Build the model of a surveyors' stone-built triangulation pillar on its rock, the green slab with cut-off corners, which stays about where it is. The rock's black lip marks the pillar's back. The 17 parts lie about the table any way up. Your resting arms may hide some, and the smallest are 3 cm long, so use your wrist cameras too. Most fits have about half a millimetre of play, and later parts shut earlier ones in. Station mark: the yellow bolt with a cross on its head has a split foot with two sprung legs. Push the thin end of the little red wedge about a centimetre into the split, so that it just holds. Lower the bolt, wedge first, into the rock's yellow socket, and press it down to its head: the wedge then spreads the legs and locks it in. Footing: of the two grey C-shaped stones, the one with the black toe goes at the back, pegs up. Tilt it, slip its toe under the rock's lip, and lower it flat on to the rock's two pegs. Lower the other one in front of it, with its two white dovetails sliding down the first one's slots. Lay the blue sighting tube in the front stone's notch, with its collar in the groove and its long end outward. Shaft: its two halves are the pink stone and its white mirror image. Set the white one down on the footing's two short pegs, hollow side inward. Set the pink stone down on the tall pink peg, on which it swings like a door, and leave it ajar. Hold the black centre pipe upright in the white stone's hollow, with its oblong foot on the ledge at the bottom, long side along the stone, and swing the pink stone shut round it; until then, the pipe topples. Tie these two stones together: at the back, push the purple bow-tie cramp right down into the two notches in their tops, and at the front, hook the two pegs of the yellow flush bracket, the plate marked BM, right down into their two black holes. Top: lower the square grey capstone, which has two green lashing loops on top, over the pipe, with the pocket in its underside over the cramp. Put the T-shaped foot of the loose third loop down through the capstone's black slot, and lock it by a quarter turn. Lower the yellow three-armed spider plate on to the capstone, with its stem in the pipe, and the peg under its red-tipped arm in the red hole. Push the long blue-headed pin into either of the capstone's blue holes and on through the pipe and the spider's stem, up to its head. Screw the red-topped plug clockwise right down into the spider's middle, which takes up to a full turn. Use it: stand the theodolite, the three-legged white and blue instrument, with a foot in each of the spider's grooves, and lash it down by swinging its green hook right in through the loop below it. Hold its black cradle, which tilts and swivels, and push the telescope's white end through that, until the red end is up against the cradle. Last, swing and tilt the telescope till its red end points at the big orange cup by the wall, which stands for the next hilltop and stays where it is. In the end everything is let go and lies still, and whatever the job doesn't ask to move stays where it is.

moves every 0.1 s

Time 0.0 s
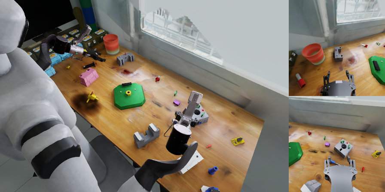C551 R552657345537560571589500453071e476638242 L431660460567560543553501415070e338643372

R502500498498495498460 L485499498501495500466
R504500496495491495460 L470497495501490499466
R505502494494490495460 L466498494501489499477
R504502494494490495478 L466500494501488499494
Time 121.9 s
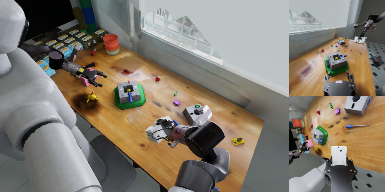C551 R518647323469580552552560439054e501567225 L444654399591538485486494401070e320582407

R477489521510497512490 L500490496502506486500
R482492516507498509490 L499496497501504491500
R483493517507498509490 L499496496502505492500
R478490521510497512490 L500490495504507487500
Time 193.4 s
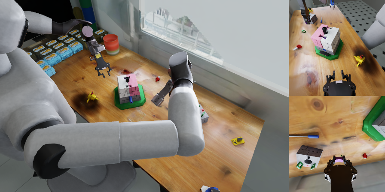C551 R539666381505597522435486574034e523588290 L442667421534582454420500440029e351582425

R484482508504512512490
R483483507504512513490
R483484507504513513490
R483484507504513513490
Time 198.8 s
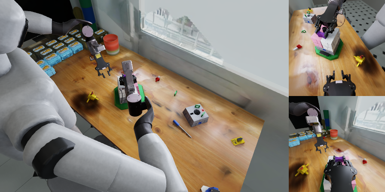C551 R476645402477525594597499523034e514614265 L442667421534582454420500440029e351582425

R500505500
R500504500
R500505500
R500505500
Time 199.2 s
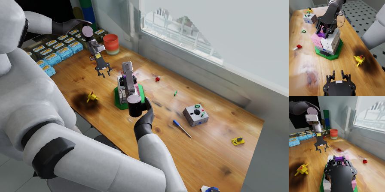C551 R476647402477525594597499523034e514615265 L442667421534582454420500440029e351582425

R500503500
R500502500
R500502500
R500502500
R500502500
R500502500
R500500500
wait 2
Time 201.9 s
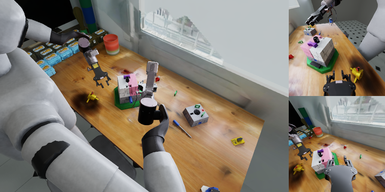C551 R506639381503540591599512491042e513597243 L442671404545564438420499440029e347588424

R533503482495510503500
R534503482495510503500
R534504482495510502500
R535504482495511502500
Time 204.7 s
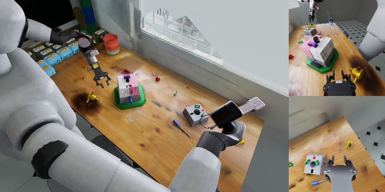C551 R596662331545586525539507408042e517599252 L442671404545564438420499440029e347588424

R529508486496509503500
R519505492497506502500
R515504494498505501500
R515504493498505501500
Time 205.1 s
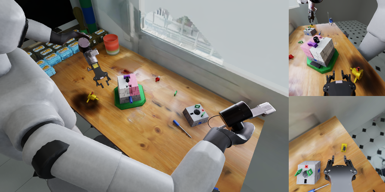C551 R604665327544588517530504405042e519601259 L442671404545564438420499440029e347588424

R515504492498505501500
R512503495498503501500
R509503497499502501500
R507501498499502500500
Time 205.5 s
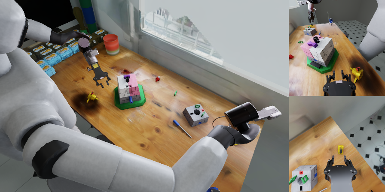C551 R608667324543589513526501403042e520601264 L442671404545564438420499440029e347588424

R507501497499502500500
R507501498499502500500
R507501498499502501500
R506501498500502501500
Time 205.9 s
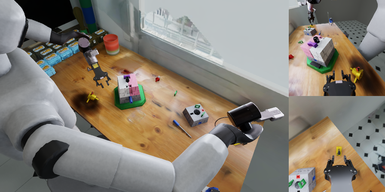C551 R611668323543590510523500403042e520601267 L442671404545564438420499440029e347588424

R504500499
hold
R501499502
R501498501
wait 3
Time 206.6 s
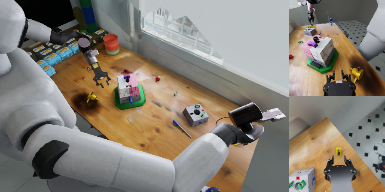C551 R611668323543590510523500403042e521601268 L442671404545564438420499440029e347588424

R501502501500500499477
R503504501500500499477
R502507501500499500484
R502508501
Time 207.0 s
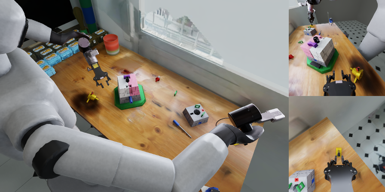C551 R612670323543589511523500403020e521602269 L442671404545564438420499440029e347588424

R502507500
R503506501
R503506501
R502505501
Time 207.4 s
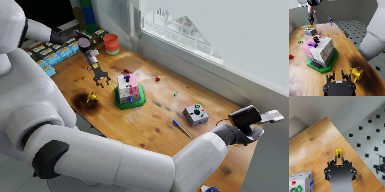C551 R613672323543590511523500403020e521602271 L442671404545564438420499440029e347588424

R502505501
R503506501
R503505501
R503505501
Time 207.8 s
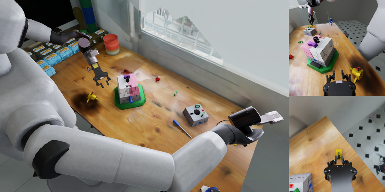C551 R614674323543590511523500403020e521602273 L442671404545564438420499440029e347588424

R503506501
R502505501
R502505501
R503505502
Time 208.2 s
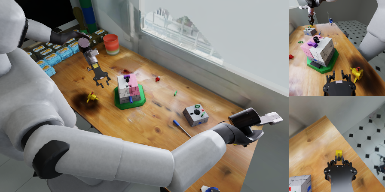C551 R615677323543590511523500403020e521603275 L442671404545564438420499440029e347588424

R502505501
R502505501
R503506501
R502505501
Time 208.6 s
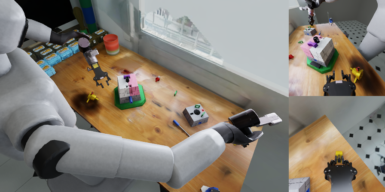C551 R616679324543590511523500403020e521603278 L442671404545564438420499440029e347588424

R501502501
hold
hold
hold
hold
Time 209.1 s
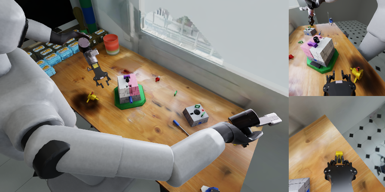C551 R617679324543590511523500403020e521603278 L442671404545564438420499440029e347588424

R500500500500500500480
R500500500500500500480
R500500500500500500489
R500500500500500500488
R500500500500500500488
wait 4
R499478499
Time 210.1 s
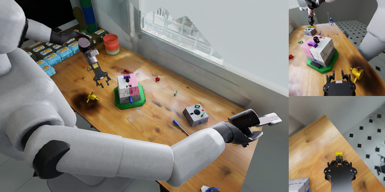C551 R616678324543590510523500403012e521602277 L442671404545564438420499440029e347588424

R498457499
R489458506503496497490
R478472512506492495490
R472485510505492496490
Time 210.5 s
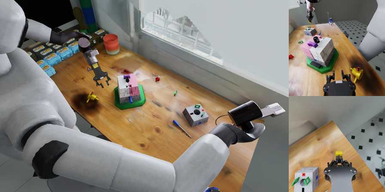C551 R610664327545587518529504404012e520600264 L442671404545564438420499440029e347588424

R471487508506492496490
R469487511507491496490
R469488510506491496490
R468489512506491495490
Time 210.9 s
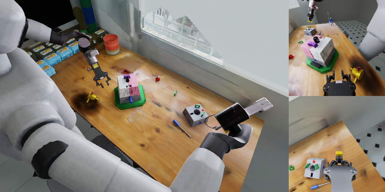C551 R598659332548582532541511409012e517598250 L442671404545564438420499440029e347588424

R467489512507490495490
R467490511506490496490
R468490510506491496490
R467489513507491495490
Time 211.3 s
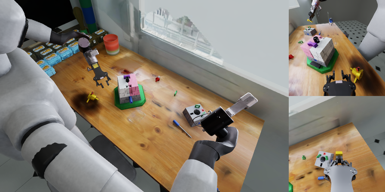C551 R586654338548574547553518417012e513592240 L442671404545564438420499440029e347588424

R468490512507491495490
R467492511506490496490
R466492511506490496490
R467492511506491496490
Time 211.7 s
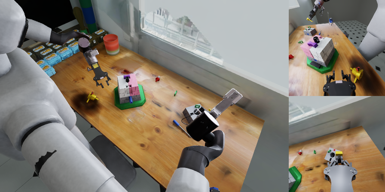C551 R573649344546565561565522427012e510585234 L442671404545564438420499440029e347588424

R467493511506491496490
R466493512506491496490
R466493512506491496490
R466493512507491496490
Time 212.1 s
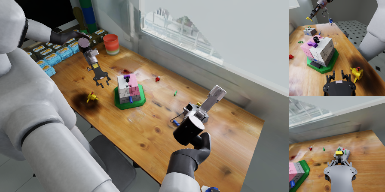C551 R560645349541555572575524439012e508581231 L442671404545564438420499440029e347588424

R466493512507490496490
R467494512506491496490
R467494512506491496490
R465494513507490496490
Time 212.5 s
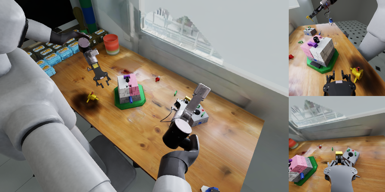C551 R547641355534545583584524452012e507578230 L442671404545564438420499440029e347588424

R467494512507491496490
R467495512507491496490
R465494513507491496490
R466495512506491497490
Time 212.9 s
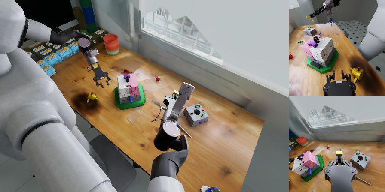C551 R534638360526533591591522466012e507579230 L442671404545564438420499440029e347588424

R465495513507491497490
R466494514507491496490
R466495513507491497490
R467495513507491497490
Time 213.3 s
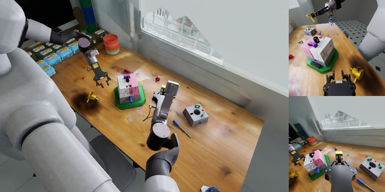C551 R521635365515522596596519480012e508583231 L442671404545564438420499440029e347588424

R465496514507490496490
R466495513507491496490
R467495513507491497490
R466495514508491497490
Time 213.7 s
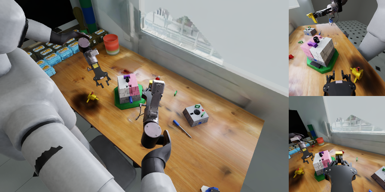C551 R507633371503511599599514495012e509590234 L442671404545564438420499440029e347588424

R468496513507491496490e498526505
R468497513507491496490e497528506
R468497513508492497490
R470496513507492497490
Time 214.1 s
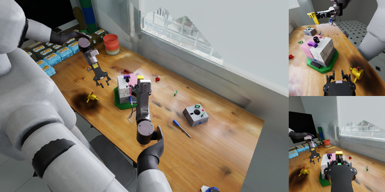C551 R494631376491501600599507509012e508601237 L442671404545564438420499440029e347588424

R469498513507491497490
R469498513507491496490
R472498512507492496490
R483498508505495498490
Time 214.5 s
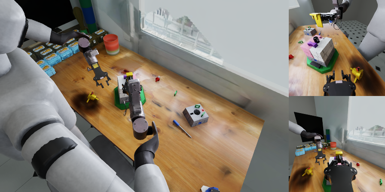C551 R483630380479493597598500521012e507609242 L442671404545564438420499440029e347588424

R493507504
R498514501
R498516500
R499513500
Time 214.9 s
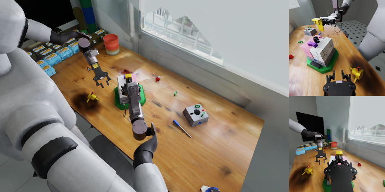C551 R481635381478491597597500522012e507613243 L442671404545564438420499440029e347588424

R499511500
R499509500
R499508500
R499507500
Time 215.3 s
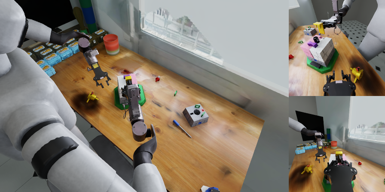C551 R481638381478491597598500522012e506614244 L442671404545564438420499440029e347588424

R499508500
R499507500
R499504500
hold
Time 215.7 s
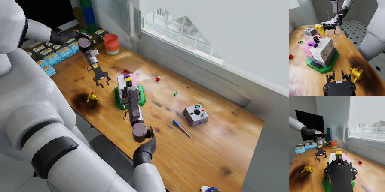C551 R481640381478492597597500522012e505615244 L442671404545564438420499440029e347588424

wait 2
R499500499499499499490
R499501498497499499490
R499502499
R500502500
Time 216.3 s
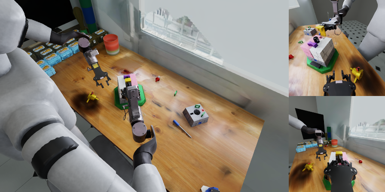C551 R480641381477494597597500523012e506615244 L442671404545564438420499440029e347588424

R500504500
R501505500
R500505500
R500505500
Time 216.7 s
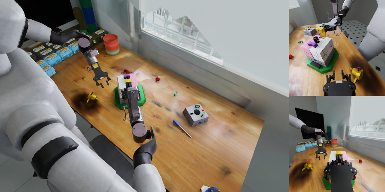C551 R481642381477494597597500523012e505615244 L442671404545564438420499440029e347588424

R500506500
R500507500
R500506500
R500506500
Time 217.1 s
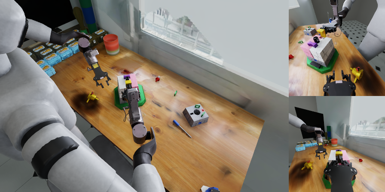C551 R481645381477494597597500523012e505616245 L442671404545564438420499440029e347588424

R500506500
R500506500
R500506500
R500507500
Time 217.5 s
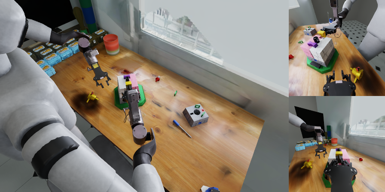C551 R481647381477494597597500523012e505618245 L442671404545564438420499440029e347588424

R499506500
R499506500
R500506500
R500506500
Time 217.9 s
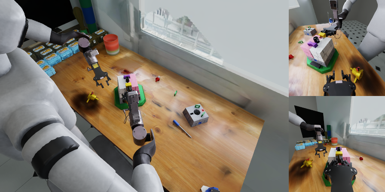C551 R480649381477494597597500523012e504619246 L442671404545564438420499440029e347588424

R500506500
R500506500
R500505500
R500506500
